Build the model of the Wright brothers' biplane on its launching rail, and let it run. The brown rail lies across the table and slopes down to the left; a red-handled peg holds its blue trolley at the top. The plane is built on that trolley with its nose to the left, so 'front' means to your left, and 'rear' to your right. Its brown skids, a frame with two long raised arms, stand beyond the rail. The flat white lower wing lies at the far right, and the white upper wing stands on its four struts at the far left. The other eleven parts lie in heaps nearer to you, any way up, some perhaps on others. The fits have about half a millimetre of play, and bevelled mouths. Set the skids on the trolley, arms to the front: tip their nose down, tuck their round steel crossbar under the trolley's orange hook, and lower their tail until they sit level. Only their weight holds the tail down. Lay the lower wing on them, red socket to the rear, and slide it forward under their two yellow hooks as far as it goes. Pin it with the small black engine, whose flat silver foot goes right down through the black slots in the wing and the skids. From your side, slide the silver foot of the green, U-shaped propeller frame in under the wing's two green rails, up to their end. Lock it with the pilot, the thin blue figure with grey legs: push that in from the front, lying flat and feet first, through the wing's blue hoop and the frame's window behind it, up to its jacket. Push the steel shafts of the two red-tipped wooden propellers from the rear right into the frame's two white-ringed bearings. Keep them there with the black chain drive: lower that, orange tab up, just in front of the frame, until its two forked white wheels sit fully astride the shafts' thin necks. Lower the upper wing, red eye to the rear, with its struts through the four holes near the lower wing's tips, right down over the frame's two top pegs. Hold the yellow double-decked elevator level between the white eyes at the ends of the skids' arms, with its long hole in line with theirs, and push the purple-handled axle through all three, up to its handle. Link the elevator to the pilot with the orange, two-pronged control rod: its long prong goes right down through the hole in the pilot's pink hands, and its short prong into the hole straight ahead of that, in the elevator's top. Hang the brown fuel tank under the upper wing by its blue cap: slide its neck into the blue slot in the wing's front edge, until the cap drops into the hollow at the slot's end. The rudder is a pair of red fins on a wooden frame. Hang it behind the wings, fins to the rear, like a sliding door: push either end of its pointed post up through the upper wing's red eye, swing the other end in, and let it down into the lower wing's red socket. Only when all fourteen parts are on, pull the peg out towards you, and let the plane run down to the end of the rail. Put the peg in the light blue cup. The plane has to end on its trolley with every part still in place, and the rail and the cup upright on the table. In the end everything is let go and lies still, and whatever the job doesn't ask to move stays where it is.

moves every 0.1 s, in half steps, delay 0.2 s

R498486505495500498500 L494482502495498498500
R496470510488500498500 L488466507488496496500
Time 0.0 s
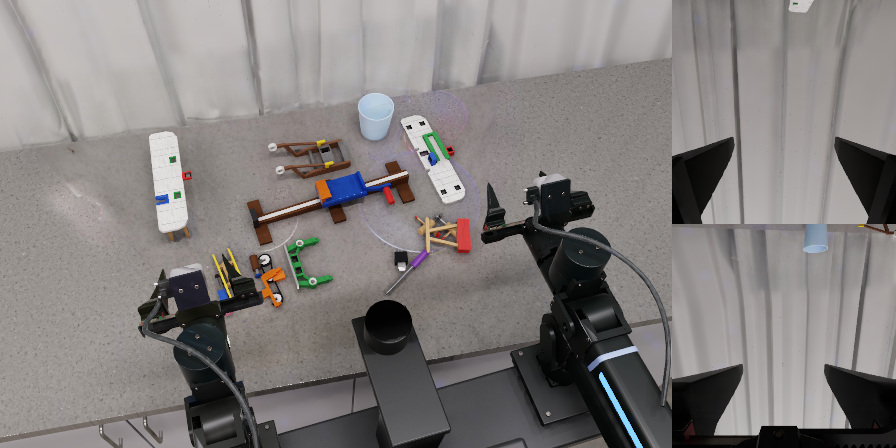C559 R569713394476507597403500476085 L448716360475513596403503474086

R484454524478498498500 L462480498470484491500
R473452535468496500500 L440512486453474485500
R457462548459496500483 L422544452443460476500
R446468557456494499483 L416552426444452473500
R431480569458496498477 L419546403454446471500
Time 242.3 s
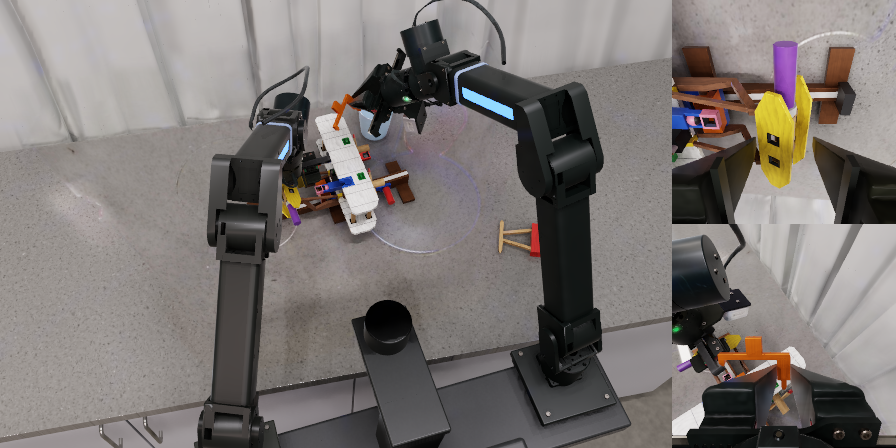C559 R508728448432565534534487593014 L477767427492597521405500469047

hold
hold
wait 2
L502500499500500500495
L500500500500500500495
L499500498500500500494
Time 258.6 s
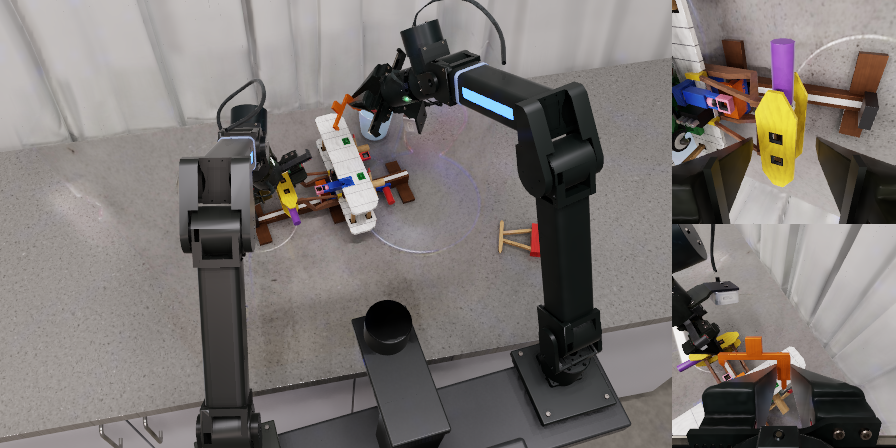C559 R508728448432565534534487593014 L476767427524592531410534471054

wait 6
L495484493
L489468489
R476500484498494501490 L483442481504500498500
R454500467498488501490 L478428477508500499500
R422500441500480500490 L472410475528494489490
R403500421500474500490 L470398474548490480490
R402500415498474501490 L470396475560488478480
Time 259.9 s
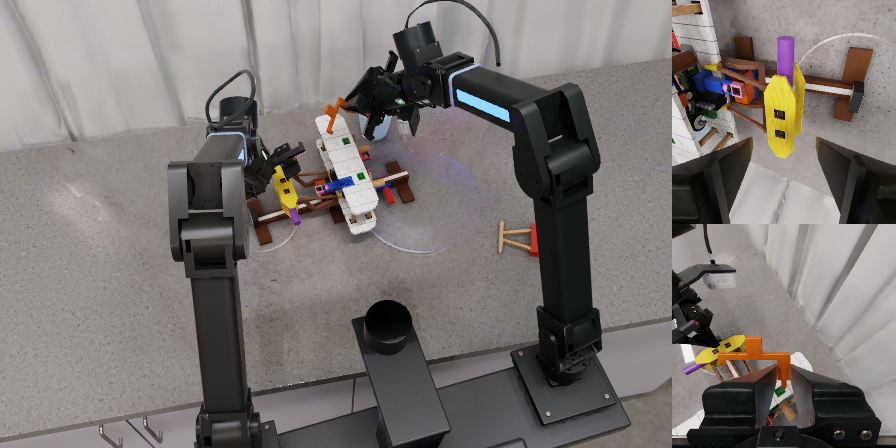C559 R502728444431565531529487595014 L474756423526590535411537472052

R410500414498474501490 L476400478564490478484
R431500427500480500490 L485410463565496480481
R443500435500482500490 L491412452565498484488
R470500465500490500490 L499414444563500489494
R491500489 L505416439561502490500
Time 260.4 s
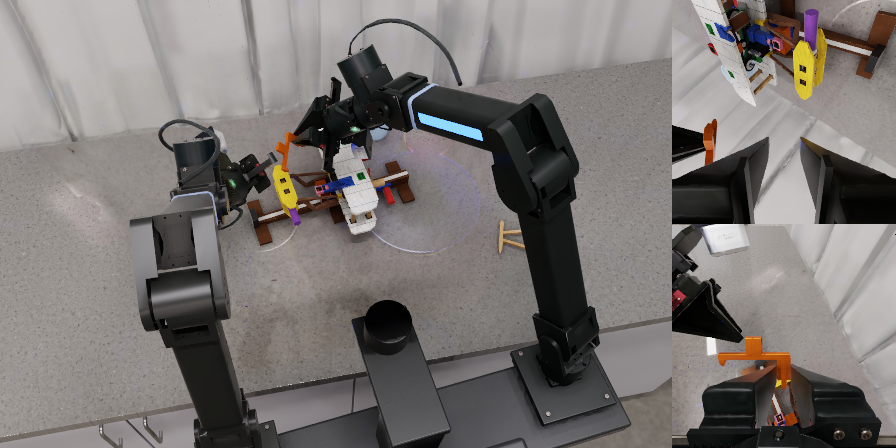C559 R480728424426565515508487599014 L467734411535558574423562489021

L516434459552504494500
L520450481543504495500
L523472514527502498500
L523490536513500499500
L511498528
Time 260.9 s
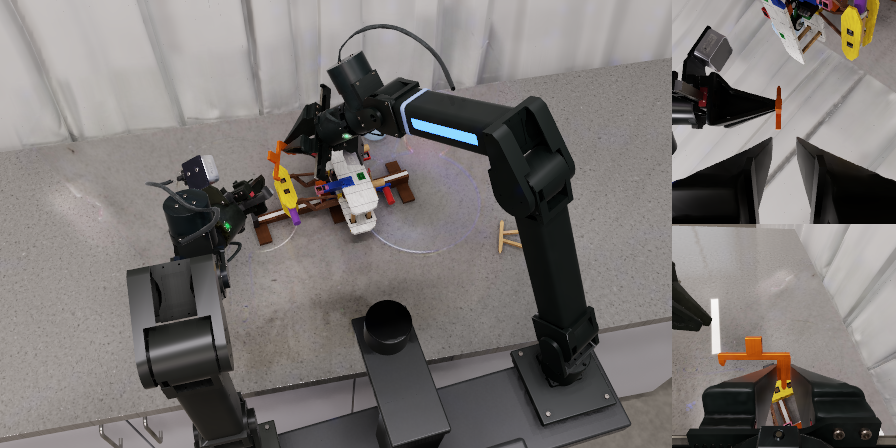C559 R478728422425565514507487599014 L470723403539529588426566511020

L500494511
L497492503
L496494502
L496494502
L496494502
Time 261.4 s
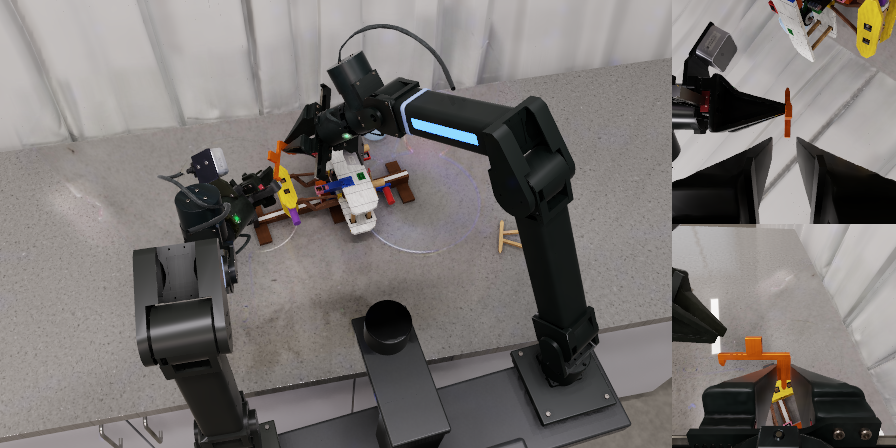C559 R478728422425565514507487599014 L473723407539526588426567513020

L498496501
hold
hold
hold
hold
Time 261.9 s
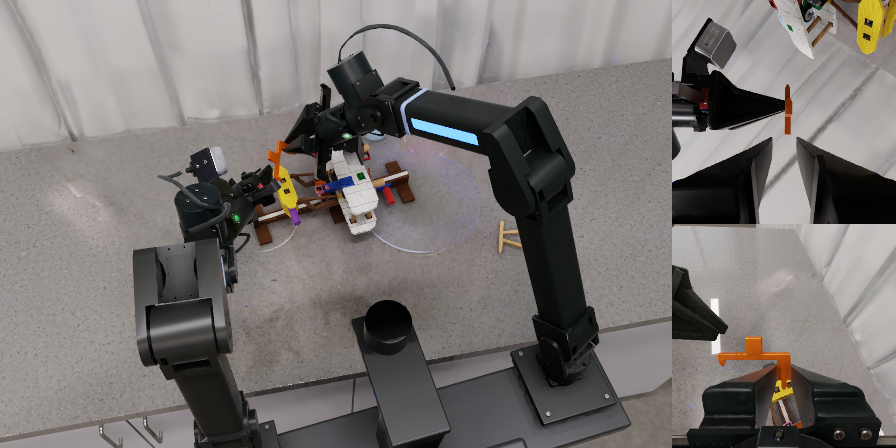C559 R478728422425565514507487599014 L473722407539526589426566513020

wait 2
L504504509
L507508521498502501500
L510510530
L513510531
L513510527
L510506524
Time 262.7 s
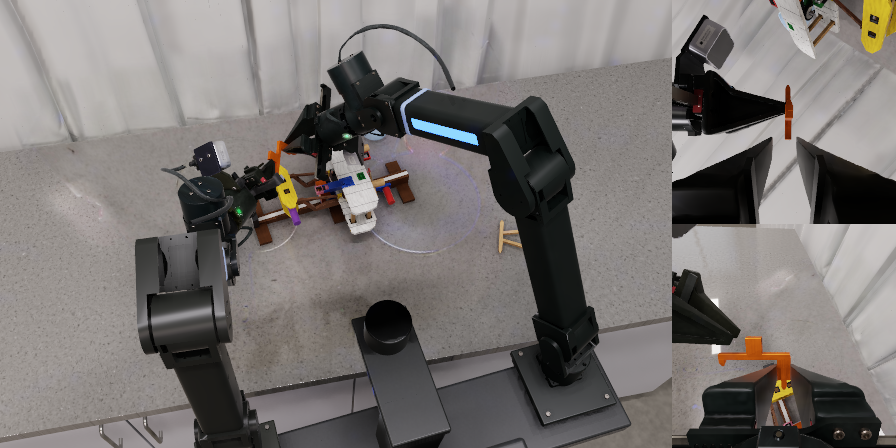C559 R478728422425565514507487599014 L474724412539526588426566514020

L506504515
L502502506
hold
hold
L501502502499500498481
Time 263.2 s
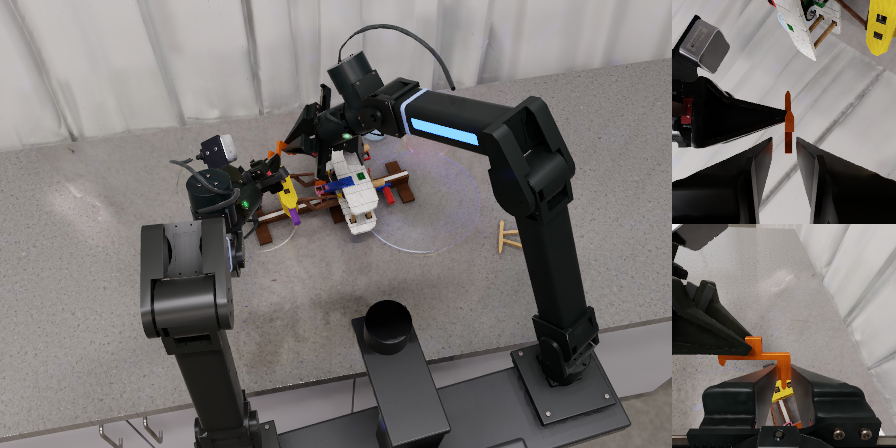C559 R478728422425565513507487599014 L475724414539526588426566513020

L501502502499500498481
L503500501499500498493
L504498500
L504500500
L504500500
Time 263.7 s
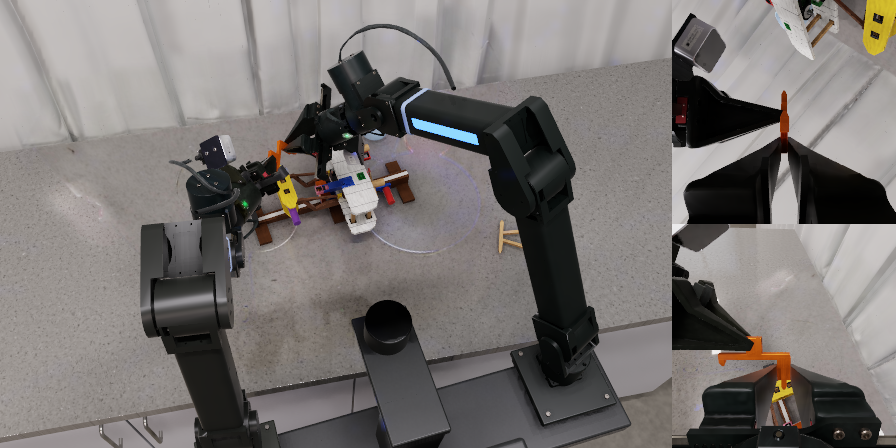C559 R479728422425565513507487599013 L475725414538527589426566512006

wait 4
R500500500500500500514
R500500500500500500508
R500500500500500500505
L494502500
L494502500
L496502500
hold
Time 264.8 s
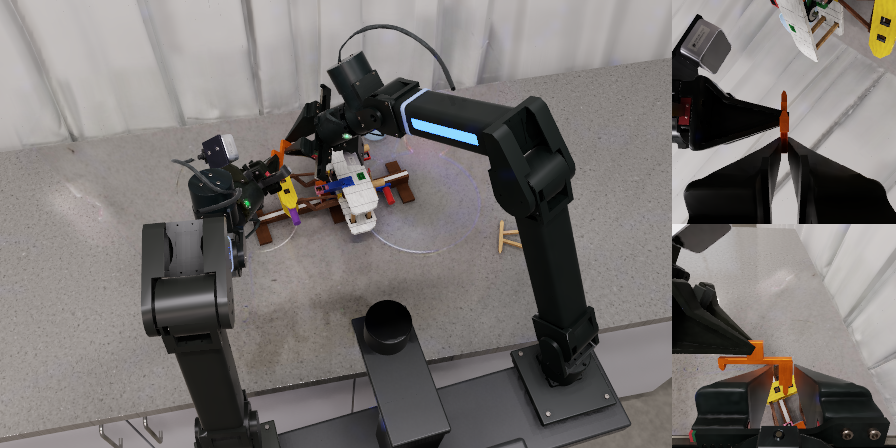C559 R478728422425565513507487599021 L476724415539526588427567513006

R513488499
R526476496
R547462494502500499500
R562456492506498498500
R595464495528486484500 L502508510499508513496
R624474497549476471500 L505514522498518527496
R639490497561466458500 L514526529500534543496
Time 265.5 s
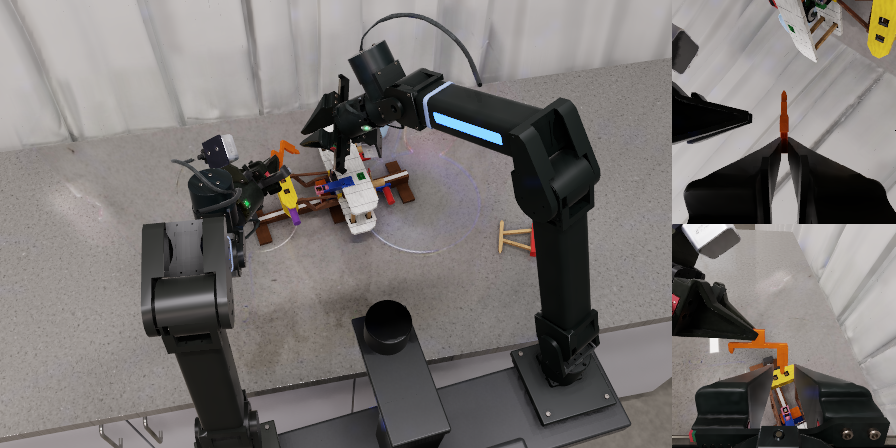C559 R490720421426566516504481598021 L476725415539527588425565514006

R640500494565460452500 L521538530500546552496
R635508486562454446500 L525544529501558556496
R632512480561452443500 L525548524506566556496
R629516473556448440500 L528552515512574549496
R629518471550448438500 L529552508514578544496
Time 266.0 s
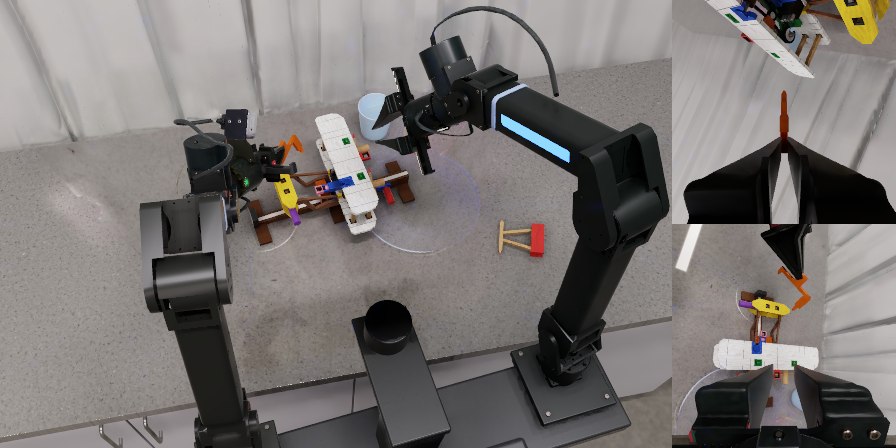C559 R520718419442576529468446578021 L479730424553542574416536540006

R626520464542444435500 L528556499520580533496
R621522459539442432500 L526558496525580524496
R618526451532438431500 L522572491522568512496
R616526446526438431500 L519578488520554502496
R605524446519440436500 L514570488512532497496
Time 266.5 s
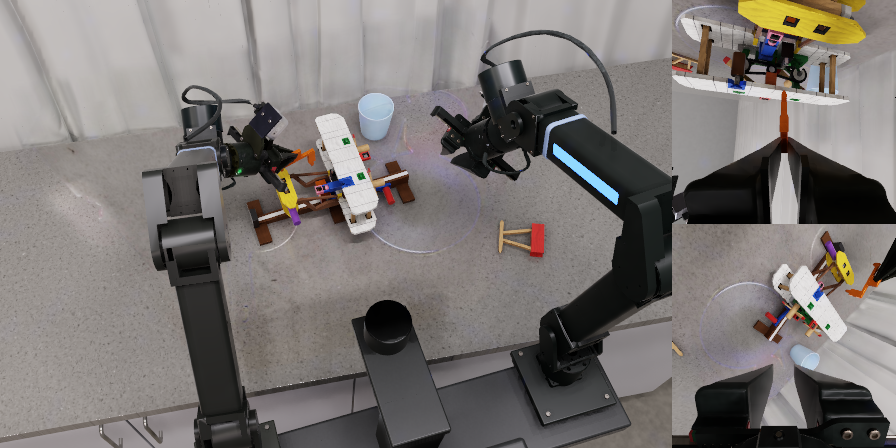C559 R549723410466586539419453534021 L483743428574551543447504585006

R595524446514442440500 L509556490505514496496
R576520454507450449500 L507526497500504496496
R562516462504458457500 L506508500
R537508479503476475500 L505500496
R516502491502490488500 L505500496
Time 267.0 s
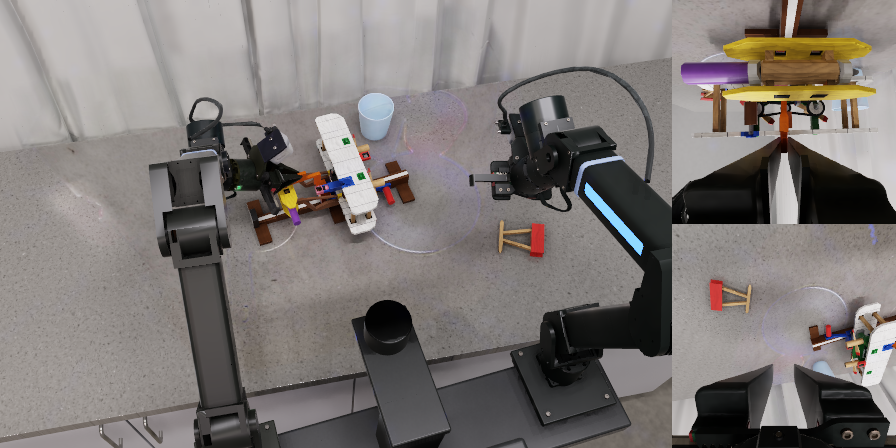C559 R570729398489591540401492491021 L485756427580550533463497593006

R504496500 L507500495
R502498499 L507500495
R502498499 L505502496
R503496501 L503502497
hold
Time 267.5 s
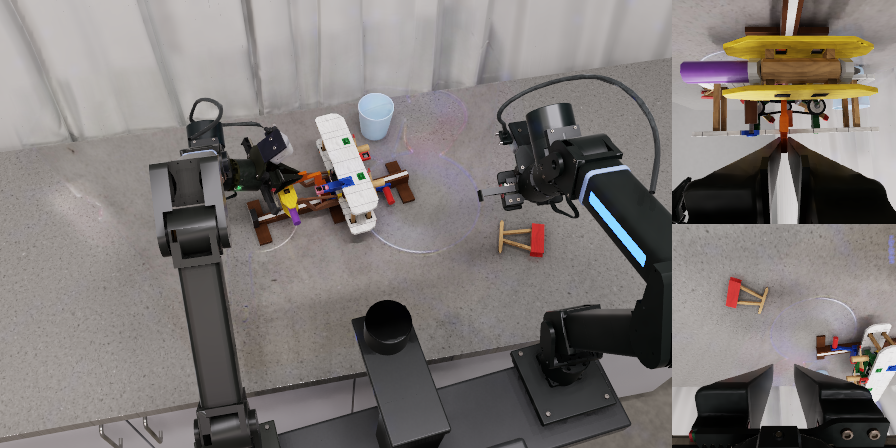C559 R573729396493591540401499483021 L485756426581549533464497593006

hold
hold
L498502496500504496506
L496504495501506493500
L496506495501506493500
L497506499
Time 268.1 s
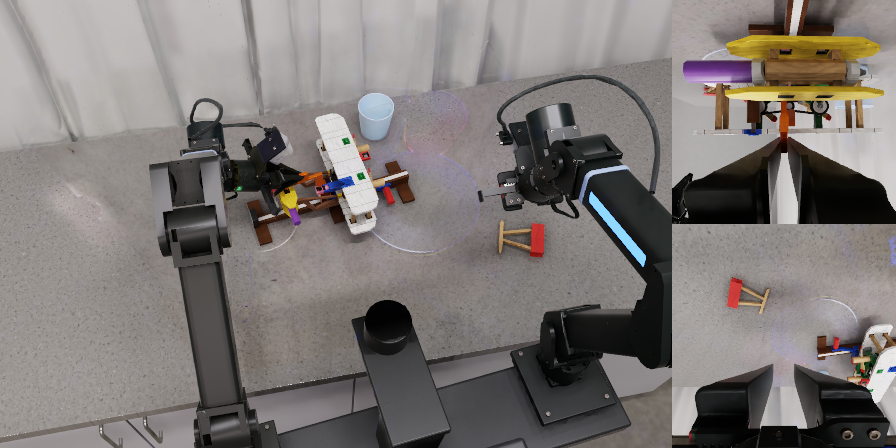C559 R574729396493591540401500483021 L485756426582547531465499594006

L500508500
L500512500
L500512500
L505510502502500504500
L510510503500500506500
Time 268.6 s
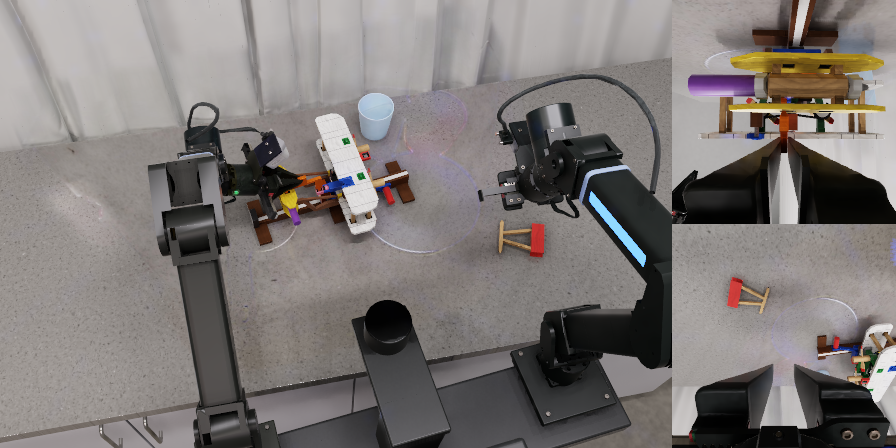C559 R574729396493591540401500483021 L485758426584545530466500594006

L507512501499500509500
L502516499497500508500
L497518497496500506500
L497518497498498505500
L498516496
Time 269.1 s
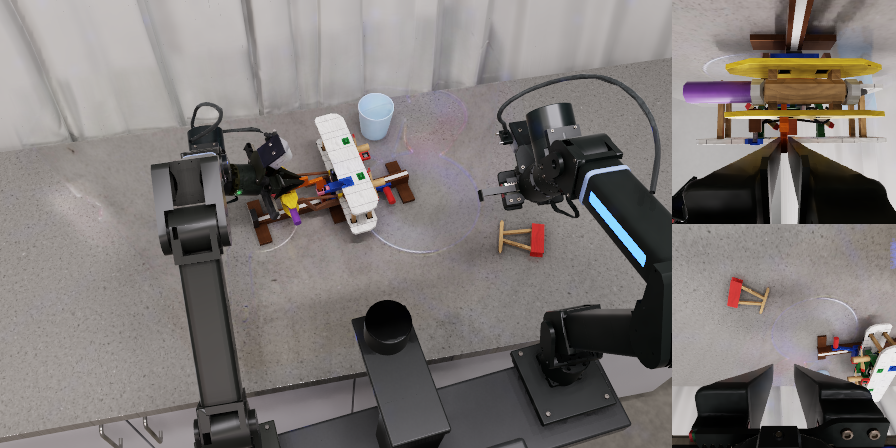C559 R574729396493591540401500483021 L485759426583547530466499594006

L498512496
L497506499
L497502499
hold
L497504499
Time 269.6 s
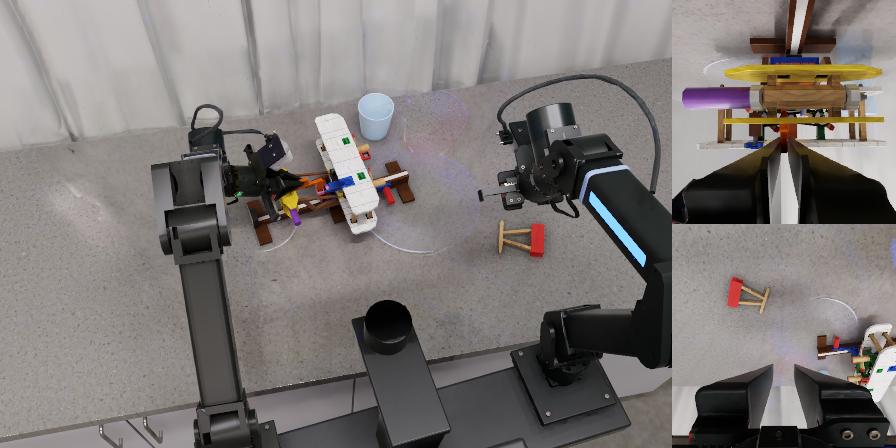C559 R574729396493591540401500483021 L485760426583547530466499594006

L497504499
L497504499
L497504499
L497504499
L497504499
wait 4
R515520511495508498500 L500502500500500500514
